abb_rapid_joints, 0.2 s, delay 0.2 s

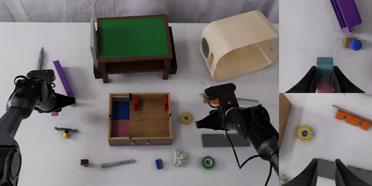R joints 6 87 -55 2 40 -2, 335 -211 137, 40 11 -91, 24 -97 -1, 22. L joints -3 108 -68 -1 42 -4, 394 290 63, 23 1 -97, 7 -100 1, 20. Camera -9 8 972, 45 1 -89, 2 -100 0
T_ROB_R: MoveAbsJ [5.9,87.2,-55.1,2.0,39.7,-1.8], vmax, fine, tool0;
T_ROB_R: g_MoveTo 21.9;
T_ROB_L: MoveAbsJ [-3.3,107.7,-68.1,-1.4,41.7,-4.5], vmax, fine, tool0;
T_ROB_L: g_MoveTo 20.3;

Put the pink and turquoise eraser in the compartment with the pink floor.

T_ROB_R: g_MoveTo 22.0;
T_ROB_L: MoveAbsJ [-12.9,102.7,-68.3,2.4,45.3,-16.2], vmax, fine, tool0;
T_ROB_L: g_MoveTo 0.0;
